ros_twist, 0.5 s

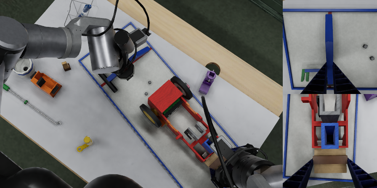R 355 -131 50, 8 40 -91, 98 -19 1, 78. L 413 266 30, 21 -4 -98, -23 -97 -1, 14. Camera 146 -2 1197, 19 14 -97, 59 -81 0

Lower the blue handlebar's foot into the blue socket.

right_twist: {linear: {x: 0.000, y: -0.005, z: -0.015}, angular: {x: 0.42, y: -0.09, z: 0.01}}
right_gripper: {position: 0.037}
left_twist: {linear: {x: 0.000, y: 0.000, z: 0.000}, angular: {x: 0.00, y: 0.00, z: 0.00}}
left_gripper: {position: 0.000}
